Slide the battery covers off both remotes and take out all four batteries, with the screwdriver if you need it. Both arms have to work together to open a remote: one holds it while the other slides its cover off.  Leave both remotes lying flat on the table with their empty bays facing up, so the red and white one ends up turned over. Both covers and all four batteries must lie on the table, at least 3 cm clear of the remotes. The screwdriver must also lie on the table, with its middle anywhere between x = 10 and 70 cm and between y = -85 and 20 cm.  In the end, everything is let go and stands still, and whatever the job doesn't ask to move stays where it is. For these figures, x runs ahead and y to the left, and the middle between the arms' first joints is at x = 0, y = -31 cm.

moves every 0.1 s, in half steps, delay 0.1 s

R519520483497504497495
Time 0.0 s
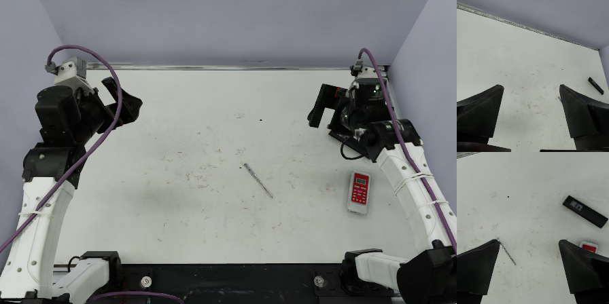C559 R566672383490562578597524494090 L440653380518534592591458497090

R537540465494506493500
R565568437490512486500
R590580421491516481500
R600584412492518477500
R606588411492518475500
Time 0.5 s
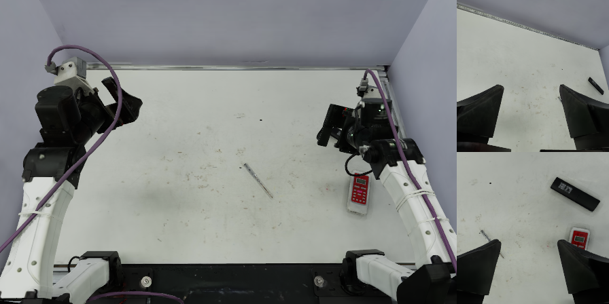C559 R577686370499569573597518485086 L440653380518534592591458497090

R605588415492518473500
R606590419489516472500
R589592442492512475500
R573594462495506479500
R544580494500500484500
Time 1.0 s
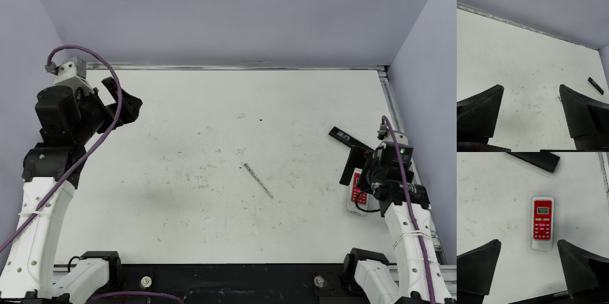C559 R593704354515574565596505472086 L440653380518534592591458497090

R527562516507496488500
R513526530512496491500
R511502530513498493500
R508486527513498495500
R509486520511498495500
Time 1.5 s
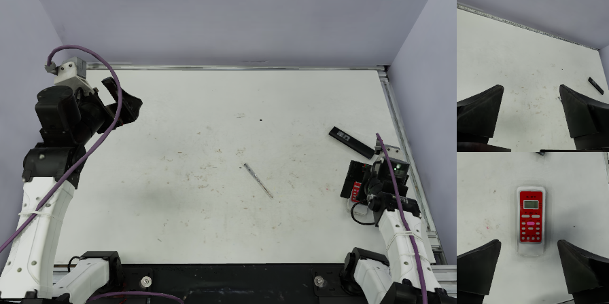C559 R597716352519575564596500472086 L440653380518534592591458497090

R506488515507498496500
R505492513505498497500
R505494511
R505492511505498497500
R505492511505498497500
R505492511505498497500
R504492509
R504492509
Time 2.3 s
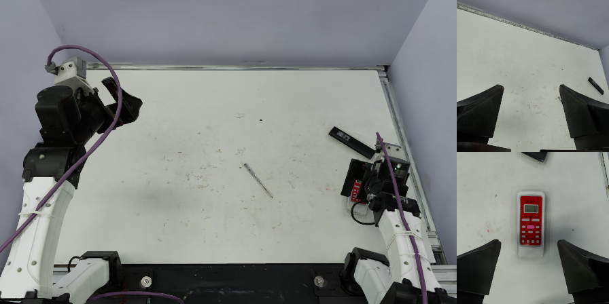C559 R597715353519573565596500472086 L440653380518534592591458497090

R504494509
R504496507
R502496508
R501496506
R501496506
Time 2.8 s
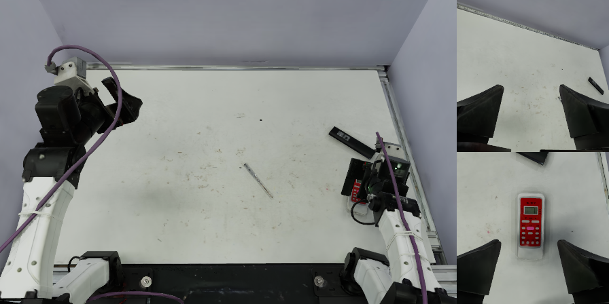C559 R598714354519572566596499473086 L440654380518534592591458497090

R503496505
R503496505
R503496505
R501496506
R501496506
R501496506
R501496506
R501496506
R503502505
R503510503
R502516501
R502524500
R502524500
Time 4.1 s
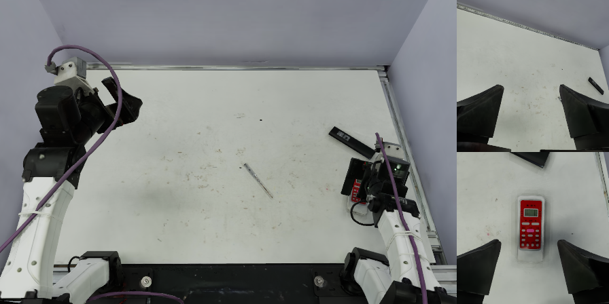C559 R598716354520571567596499473086 L440654380518534592591458497090

R502522501
R502520501
R502520501
R504520501
R504520501
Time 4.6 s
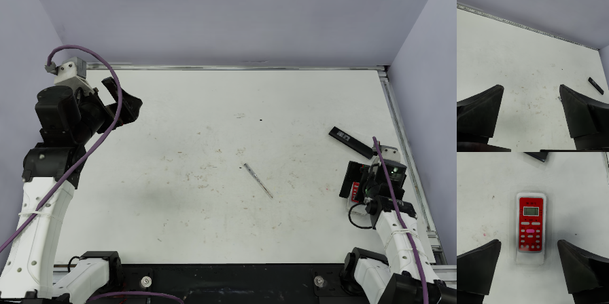C559 R598719354519572567596499473086 L440654380518534592591458497090

R504520501500502500500
R502520501
R502520501
R502520501
R502514501
